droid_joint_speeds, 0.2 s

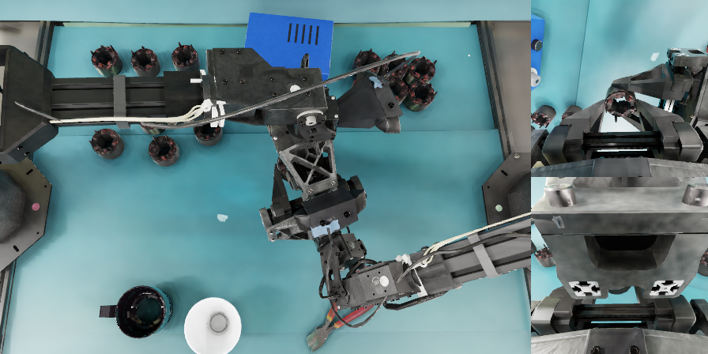R joints 20 29 24 99 -79 -39, 57 -40 90, 91 33 -24, 34 -94 2, 44. L joints 7 34 -24 0 79 -13, 59 -44 109, 0 -2 -100, -94 -34 1, 46. Camera -129 3 677, 28 0 -96, 0 -100 0

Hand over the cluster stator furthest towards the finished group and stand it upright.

[0.00, 0.00, 0.00, -0.01, 0.00, 0.01, 0.69, 0.00, 0.00, 0.00, 0.00, 0.01, 0.00, 0.09]
